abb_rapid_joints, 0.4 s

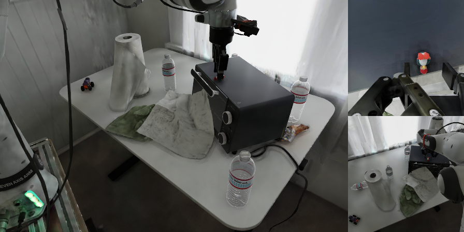R joints 6 28 -13 -90 6 118 -155, 680 -54 236, -2 0 -100, -52 -85 1, 50. Camera 144 -592 626, 42 67 -61, 82 -57 -6
MoveAbsJ [6.4,28.3,-13.0,-90.4,6.3,117.6,-155.4], vmax, fine, tool0;
g_MoveTo 50.2;

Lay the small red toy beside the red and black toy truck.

MoveAbsJ [3.1,29.0,-9.1,-91.2,4.3,120.5,-154.6], vmax, fine, tool0;
g_MoveTo 46.2;
